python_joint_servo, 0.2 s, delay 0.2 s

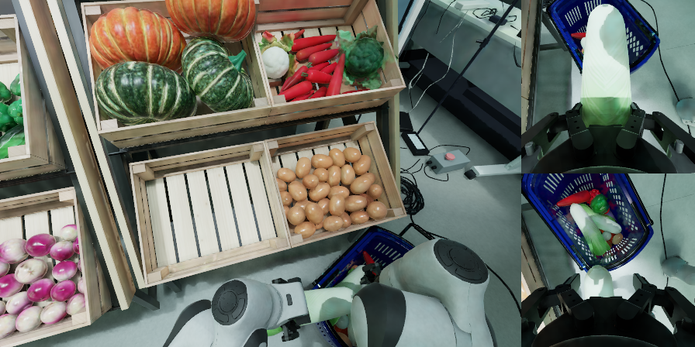R joints 7 3 1 -72 0 75 27, 529 -179 578, 0 0 -100, -90 -43 0, 85. L joints 4 -24 -21 -120 -30 116 9, 462 -6 498, 24 -41 -88, -88 -47 -2, 63. Camera 322 66 1246, 59 18 -79, 33 -94 3
right.servo_j([0.118, 0.044, 0.014, -1.257, -0.001, 1.302, 0.475])
right.gripper.move(0.085)
left.servo_j([0.066, -0.423, -0.366, -2.086, -0.532, 2.023, 0.152])
left.gripper.move(0.063)

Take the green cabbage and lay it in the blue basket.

right.servo_j([0.118, 0.035, 0.015, -1.266, -0.001, 1.298, 0.474])
left.servo_j([0.036, -0.435, -0.350, -2.089, -0.577, 1.994, 0.194])
left.gripper.move(0.023)
